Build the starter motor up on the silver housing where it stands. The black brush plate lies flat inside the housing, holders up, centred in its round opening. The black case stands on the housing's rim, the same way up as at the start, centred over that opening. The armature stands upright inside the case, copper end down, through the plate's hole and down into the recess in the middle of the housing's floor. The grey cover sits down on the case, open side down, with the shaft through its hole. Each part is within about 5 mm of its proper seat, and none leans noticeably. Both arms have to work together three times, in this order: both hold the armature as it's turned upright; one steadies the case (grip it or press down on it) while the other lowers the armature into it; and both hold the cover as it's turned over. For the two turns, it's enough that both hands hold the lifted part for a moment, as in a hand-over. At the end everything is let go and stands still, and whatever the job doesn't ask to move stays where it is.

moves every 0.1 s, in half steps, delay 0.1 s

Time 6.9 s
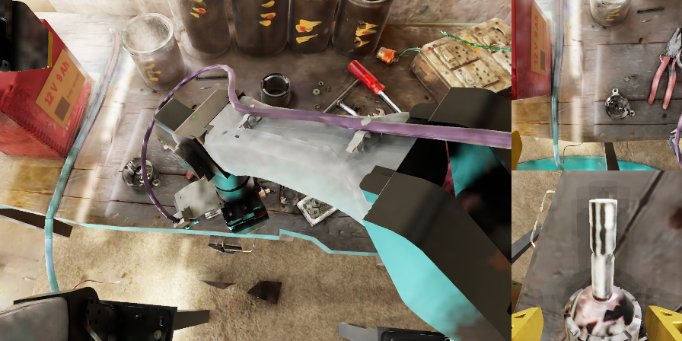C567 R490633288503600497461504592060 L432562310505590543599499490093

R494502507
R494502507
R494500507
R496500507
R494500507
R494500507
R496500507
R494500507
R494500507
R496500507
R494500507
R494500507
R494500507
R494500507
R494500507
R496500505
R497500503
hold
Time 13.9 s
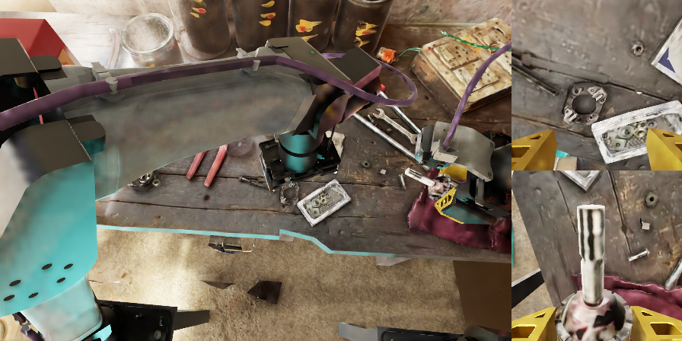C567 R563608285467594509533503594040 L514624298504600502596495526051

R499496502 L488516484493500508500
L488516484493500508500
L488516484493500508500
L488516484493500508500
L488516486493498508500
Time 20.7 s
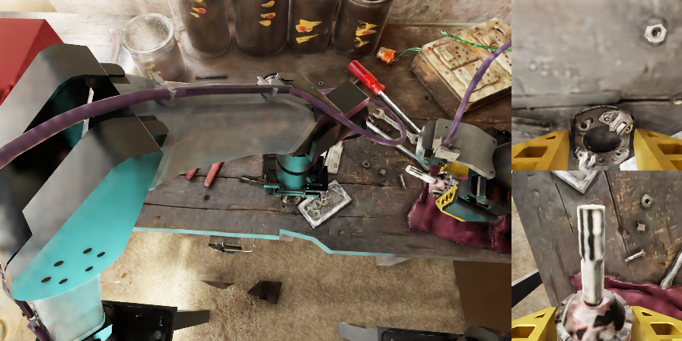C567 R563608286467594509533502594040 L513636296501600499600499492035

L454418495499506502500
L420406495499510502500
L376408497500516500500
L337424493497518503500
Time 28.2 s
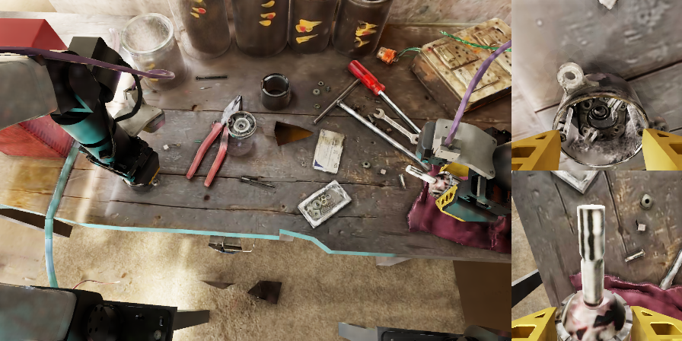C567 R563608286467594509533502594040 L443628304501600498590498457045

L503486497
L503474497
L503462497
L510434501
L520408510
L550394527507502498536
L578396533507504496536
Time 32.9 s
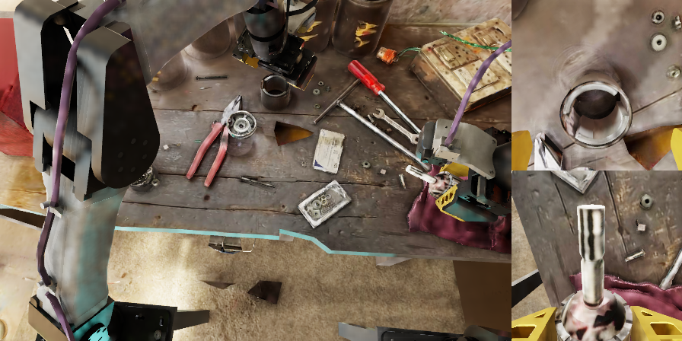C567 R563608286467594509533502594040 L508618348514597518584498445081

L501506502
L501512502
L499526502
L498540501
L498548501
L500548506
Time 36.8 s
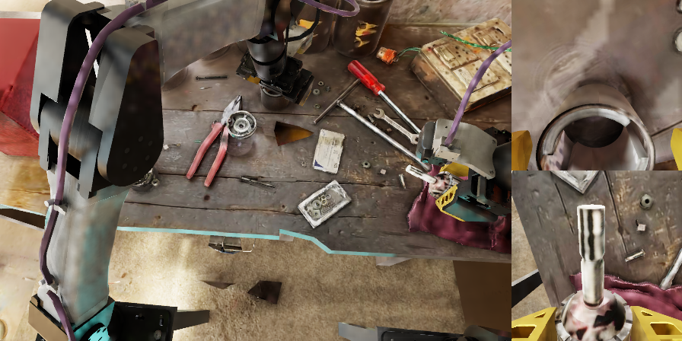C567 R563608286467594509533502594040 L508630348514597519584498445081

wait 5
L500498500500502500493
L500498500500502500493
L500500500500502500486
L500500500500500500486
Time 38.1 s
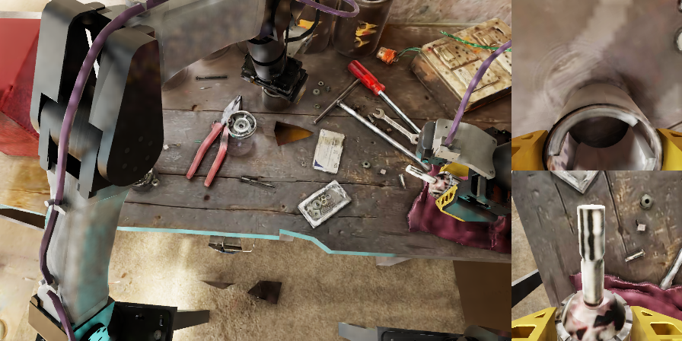C567 R563608286467594509533502594040 L508630348514597519584498446059

L500498500500500500493
L501486498500500500493
L500474500
L497446497
L492416493
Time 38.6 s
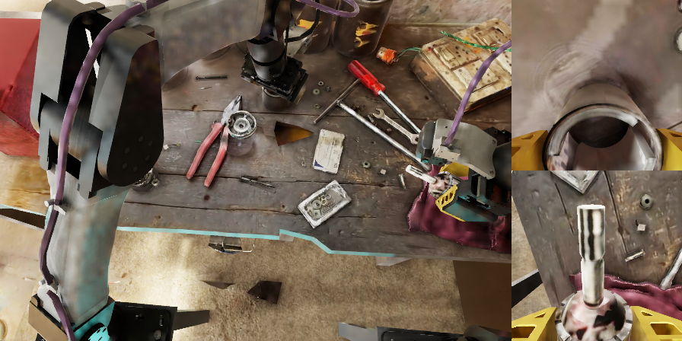C567 R563608286467594509533502594040 L508630348514597518584498446059

L471396477502494501490
L451382461504490499490
L414384431507482498490
L383382409507474496490
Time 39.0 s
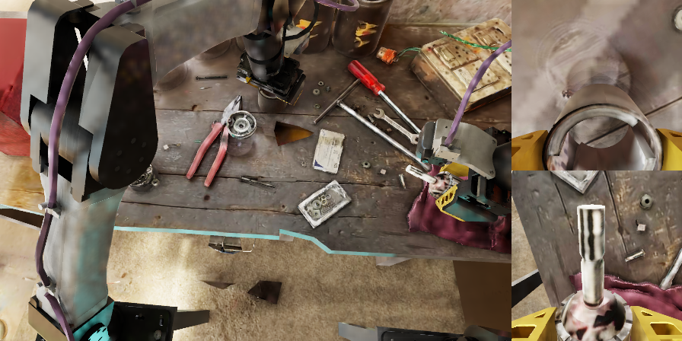C567 R563608286467594509533502594040 L503625341511599514585498447059

L369390407512470493490
L369404415517468492490
L372420418518468495490
L376428419518468495490
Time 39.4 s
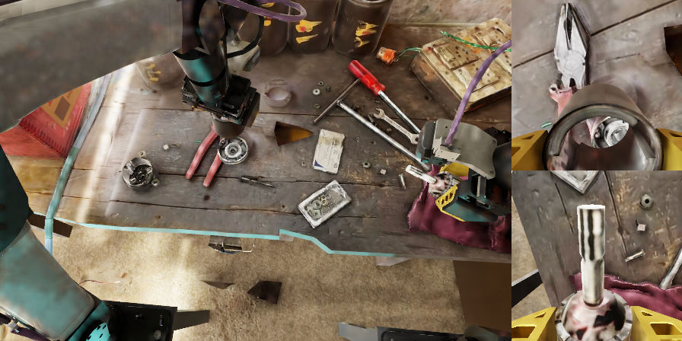C567 R563608286467594509533502594040 L480616321508599512592497461059

L378430420520468496490
L376432417520468497490
L373438414517468499490
L372446406512470501490
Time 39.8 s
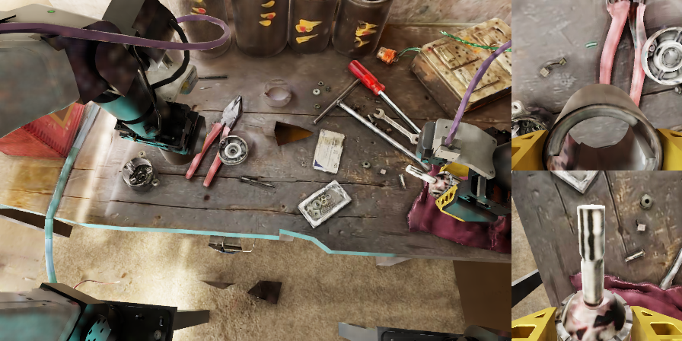C567 R563608286467594509533502594040 L461610308508598520597497477059

L386464414508476502490
L406480424503484503490
L444506456501494504490
L471522485
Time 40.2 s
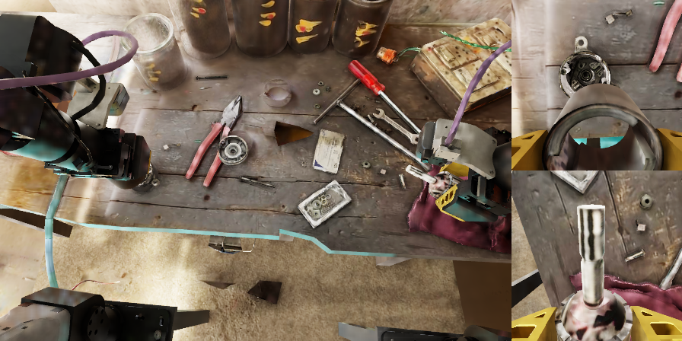C567 R563608286467594509533502594040 L445608298504597522600498492059

L490526505504506501490
L499522525510506501490
L500510534513504500490
L501500532515504500490
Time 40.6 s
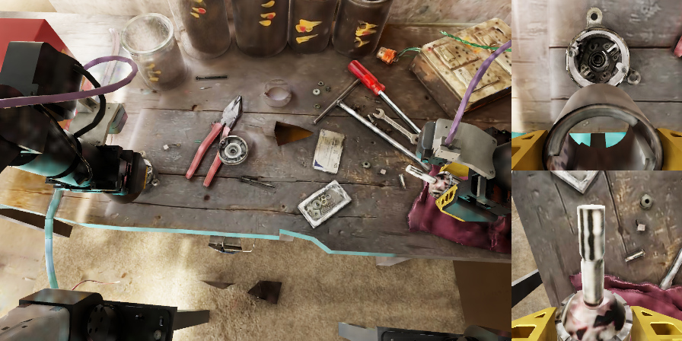C567 R563608286467594509533502594040 L442616296503598517600499493059

L500490527515504500490
L500486521515504500490
L500484515510504501490
L499484512510504501490
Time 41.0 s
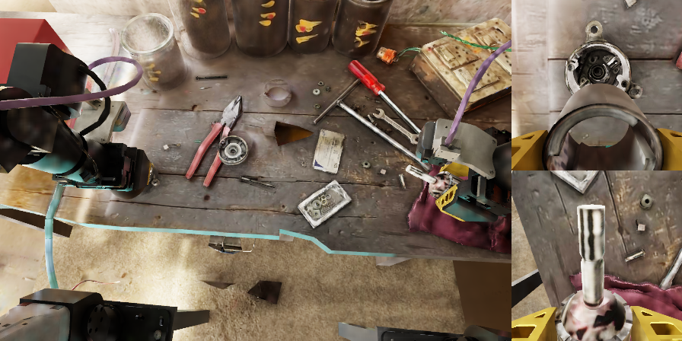C567 R563608286467594509533502594040 L443616298503598520600499493059

L499484510508504500490
L499484510508504500490
L499484510508504500490
L499482510510504501490
L499482510510504501490
L499482510508504500490
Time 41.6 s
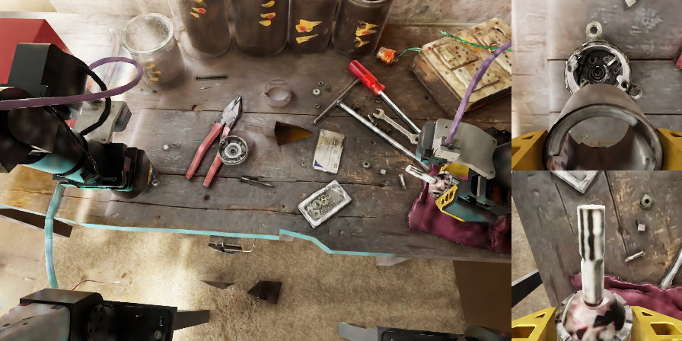C567 R563608286467594509533502594040 L443617298503598519600499492059

L501482511509504498490
L501482511509504498490
L499482510509502498490
L499482510508502500490
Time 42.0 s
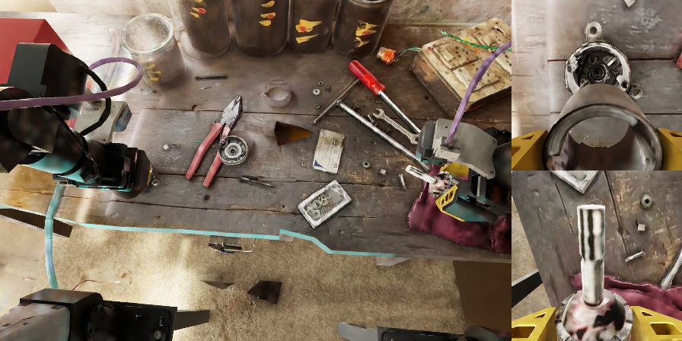C567 R563608286467594509533502594040 L443617298503598519600499491059

L499482510508502500490
L499482510508502500490
L499482510508502500490
L499482510509502498490
L501482511509502498490
L499484510508502500490
L501484511508502500490
L501484511508502500490
L501482511509502498490
L501484511509502498490
L501484511509500498490
L502484515511500499490
L503486520511500499490
L503488532515500498490
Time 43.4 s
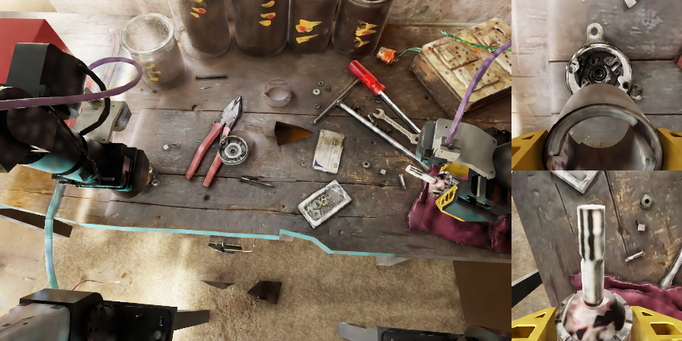C567 R563608286467594509533502594040 L442616298503598520600499491059

L504492543515500498490
L505498547515500498490
L505502547515500498490
L505498539515500498490
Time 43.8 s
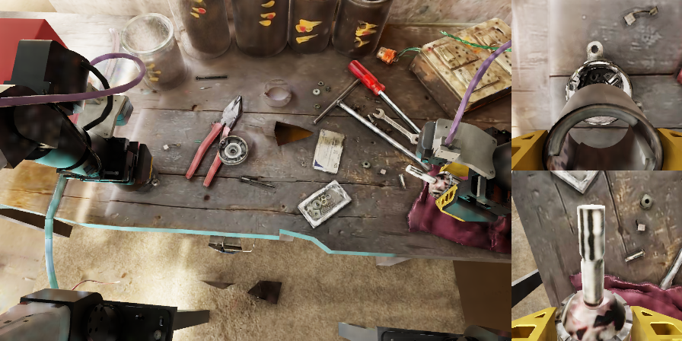C567 R563608286467594509533502594040 L443618302503597523600499491059

L503496532513500498490
L502494521509500498490
L502496513507500498490
L502494509506500500490
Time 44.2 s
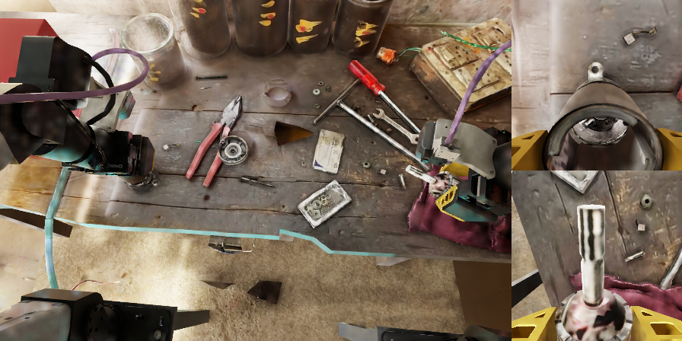C567 R563608286467594509533502594040 L443618305503596527600499491059

L502494509506500500490
L502494509
L502494507
L502494507
L502494507
L502494507
L502494507
L502494507
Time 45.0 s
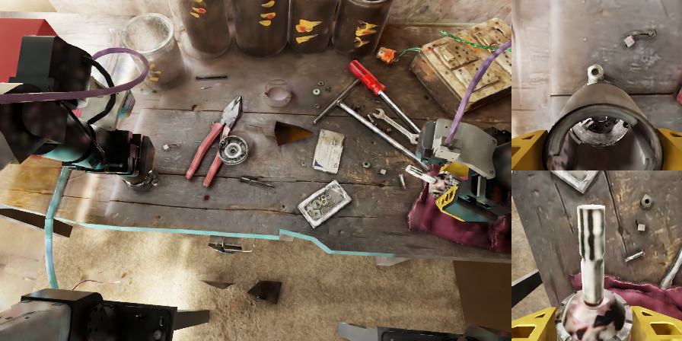C567 R563608286467594509533502594040 L443618306503596527600499491059

L501494504
L501496502
L499496502
L499496502
L499496502
L501496502
L501496502
L502496501
L500496500
L500496500
L499496502
L501494502
L499494502
L499494502
L500500500500500500490
L501506498498502501490
L501508498
L501512496494502500490
L499518496491502502490
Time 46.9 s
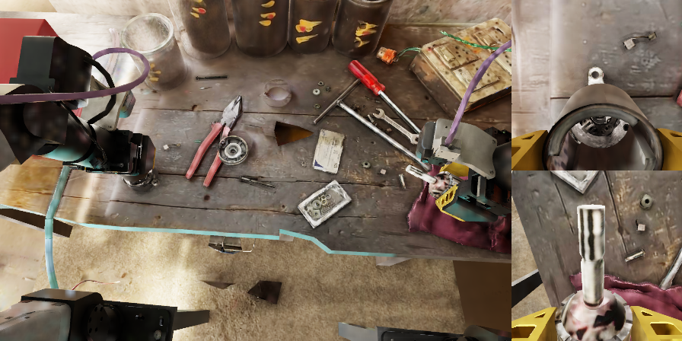C567 R563608286467594509533502594040 L443618306503596528600499491059

L499520496489502501490
L499518496491502502490
L499518496491502502490
L499518496491502502490
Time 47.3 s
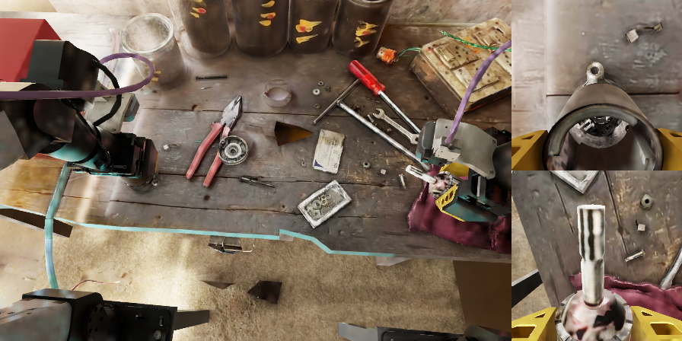C567 R563608286467594509533502594040 L443621305503597524600499491059

L500500500500500500490
hold
L500498500
hold
R484500504505502504490 L500498500500500500519
R467498507512502510490 L500498500500500500519
R425496515523506521490 L501488498500500500514
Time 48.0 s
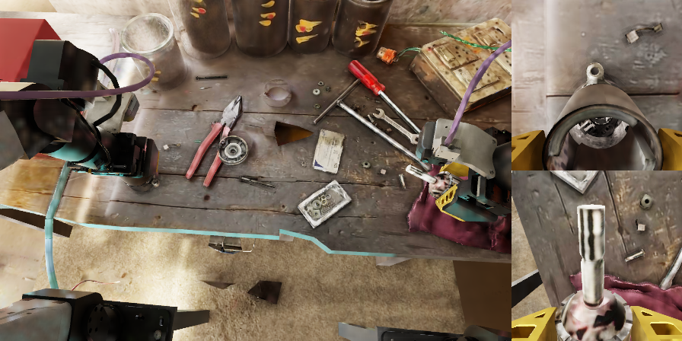C567 R563608286467594510534502594040 L443621306503597524600499491070

R385492522533508535490 L499478496
R349486532539508551490 L499452496
R334480545542508562490 L501424496498502499500
R328472560539504572490 L511396493498516499463
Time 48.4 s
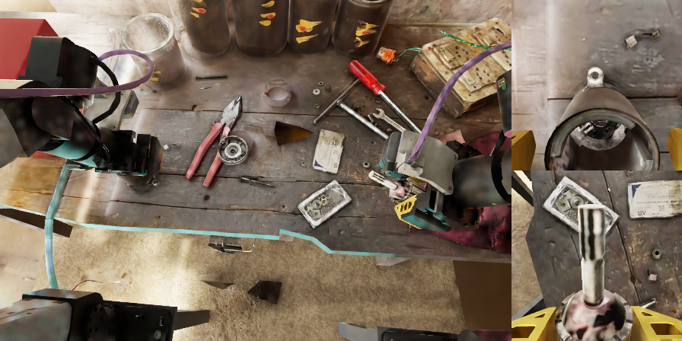C567 R546609284455587520533495594040 L443619307503597525600499491077

R326464567537500580490 L518384482496530501463
R324452573533492585490 L532386468492554500480
R322446572531484586490 L547390460490576499500
R321440568525472585490 L560394453490594499500
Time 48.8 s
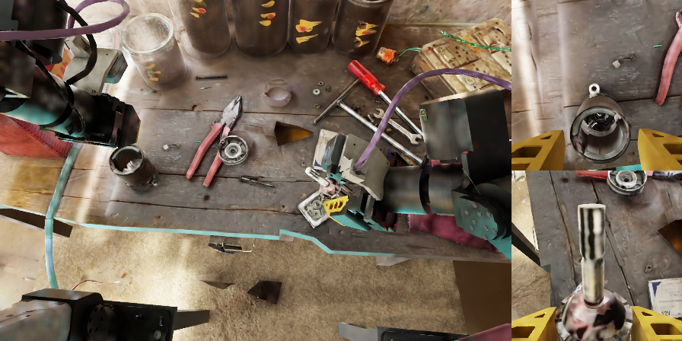C567 R519612289427564525531499595040 L446599311507595530596501473040

R321430562525464585490 L567394451487604500500
R319422555523454584490 L567400449487610500500
R320412551521448583490 L567410449483610501500
R320396551524440580490 L558440446481598501500
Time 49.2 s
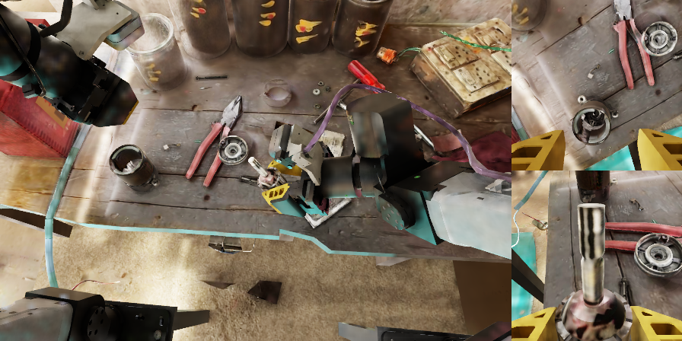C567 R498615293411544511518511598040 L454582311518594528576505436040

R329388543525436576490 L549462446481586501500
R348394526522434567490 L532502447481562501500
R366412510516432557490 L522526452482542499500
R402436498513444541490 L514536460484526497500
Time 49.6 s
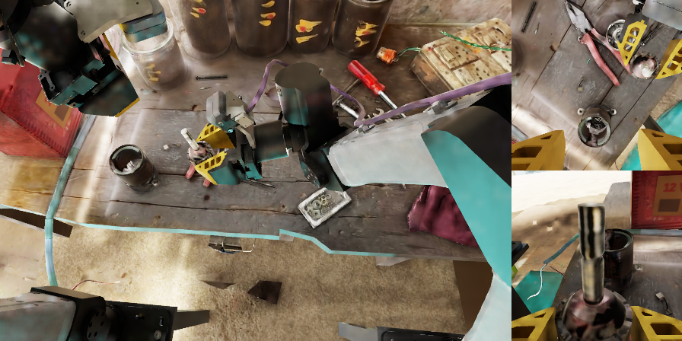C567 R469607303402512482483511598040 L461576309525595518546505411040

R433452493512456531490 L510544465484516497500
R469464487511472520490 L509528471488510497500
R486472492512484516490 L510510480495508496500
R493480494513492512490 L511498484497506495500
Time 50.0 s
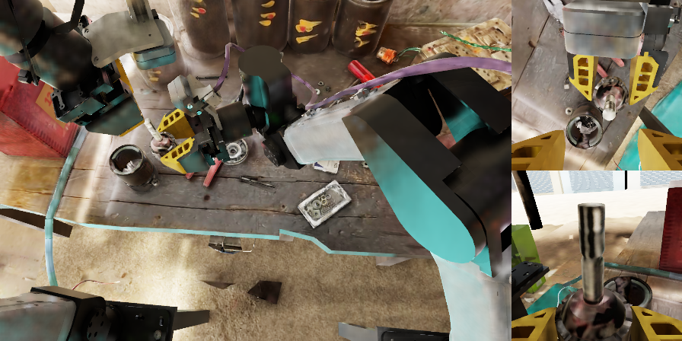C567 R462603302406503465465509593040 L461582306524596511542500409040

R492484498513496512490 L510496482497506495500
R491488502514500510490 L510496480495506494500
R491488503514500510490 L510498480495506494500
R491490503514502510490 L508498479495506494500
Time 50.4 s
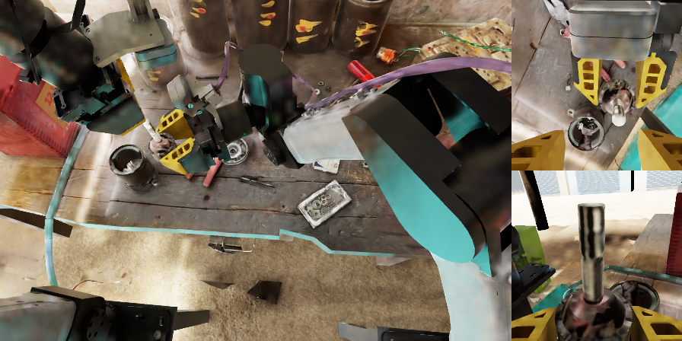C567 R462603301407502463463509593040 L461582306525596512542501409040

R490490505514502510490 L508498479495506494500
R490490505514502510490 L508498479495506496500
R490490505514502510490 L508496479495504496500
R490490505514502510490 L508496479495504496500
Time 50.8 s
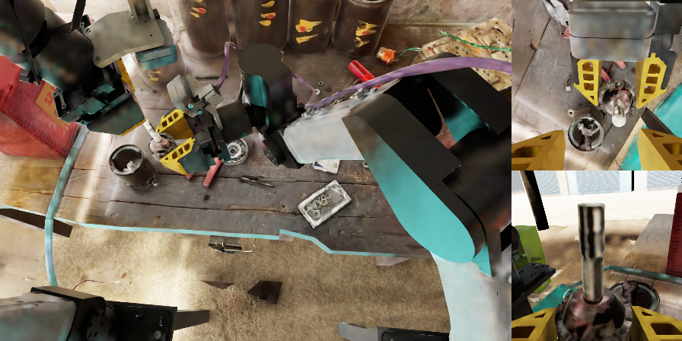C567 R462603301407502463463509593040 L461582306525596512541501409040

R490490505514502510490 L508496479495504496500
R491490503512502510490 L508496479495504496500
R493488504510502507490 L508496479495504496500
R494488505507502506490 L506496481495504496500
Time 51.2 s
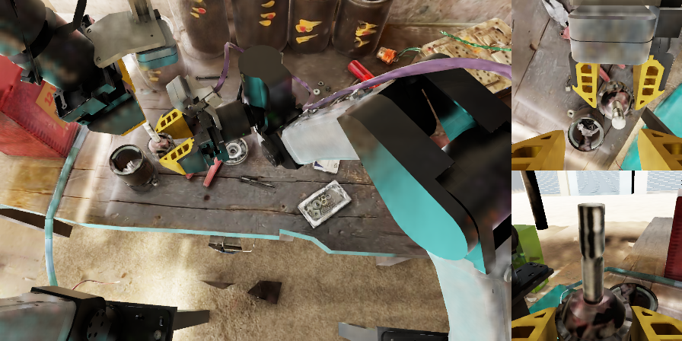C567 R461603301407501463463506593040 L462582306525596512541501409040

R496490505507502506490 L505496485497502497500
R496490505505502506490 L502498486
R497494503505502504490 L500498485
R499494504505502504490 L500500487
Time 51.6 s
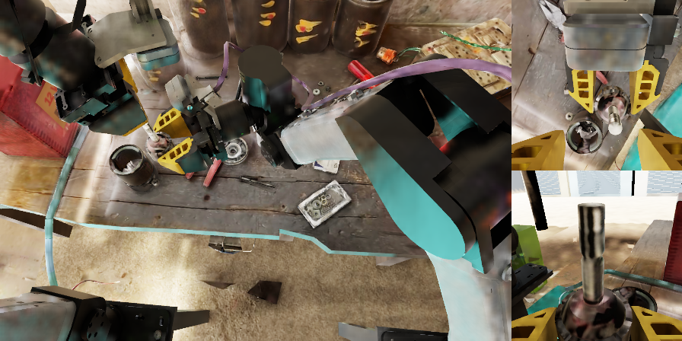C567 R461602302407501463463505593040 L462582306526596512540500408040

R499494504505502504490 L500502487
R497494503505502504490 L500502487
R497494503505502504490 L500502487
R499494504505502504490 L500502487
R499494504505502504490 L500502487
R497494503505502504490 L500502487
R499494504505502504490 L500506487494502498500
R499494504505502504490 L500510487495502496500
R499494504505502504490 L501520488495502496500
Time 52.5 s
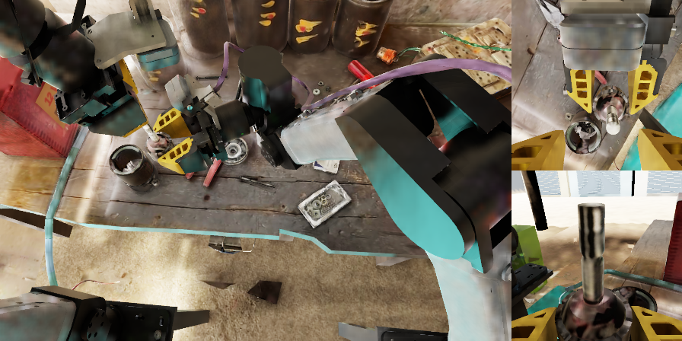C567 R461602302407501463463505593040 L463582305527596511540500408040

R497494503505502504490 L503528490495500494500
R499494504505502504490 L504534495
R499494504 L504534501
R499494504 L505530506
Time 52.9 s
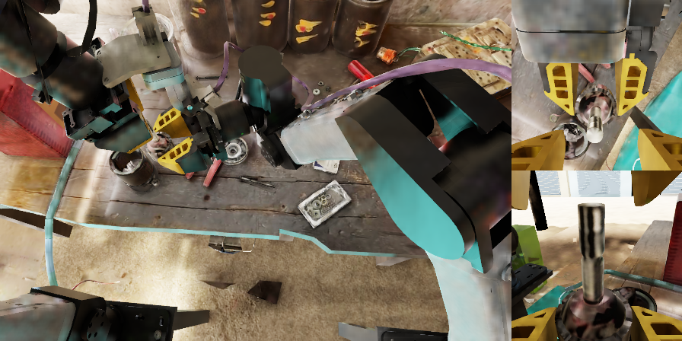C567 R461602302407500463463504593040 L463588302528596506539494408040

R499496504 L505524510506498495500
R497494503 L505514512506498495500
R499496504 L505508512505498497500
R499496504 L503502511
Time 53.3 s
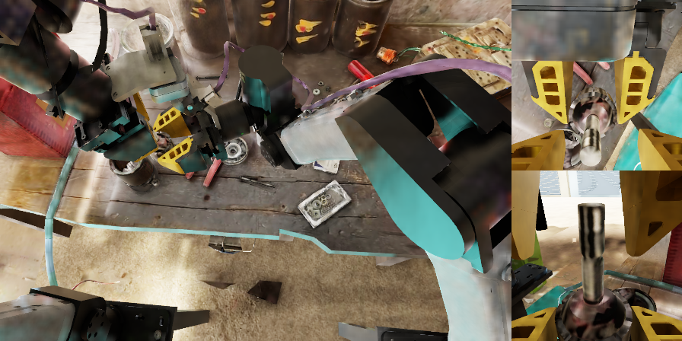C567 R461602302407500463463504593040 L463592302529596506539494408040

R499498504 L503502509
R499498504 L503500505
R499498504 L503502505
R499498504 L501500504
